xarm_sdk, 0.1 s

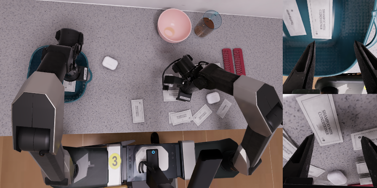R 283 -118 42, -1 -1 -100, 97 -25 0, 68. L 319 298 97, 2 0 -100, -5 -100 0, 58. Camera 152 197 857, 14 -18 -97, -2 -98 18
right.set_servo_cartesian([283.4, -117.7, 42.3, -179.7, 0.6, 75.7])
right.set_gripper_position(606)
left.set_servo_cartesian([318.8, 298.1, 96.6, -179.8, -1.3, -3.0])
left.set_gripper_position(522)

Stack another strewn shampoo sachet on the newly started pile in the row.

right.set_servo_cartesian([273.5, -110.3, 39.6, -179.7, 0.6, 84.2])
right.set_gripper_position(613)
left.set_servo_cartesian([323.3, 316.5, 64.9, -180.3, -0.3, -3.2])
left.set_gripper_position(528)
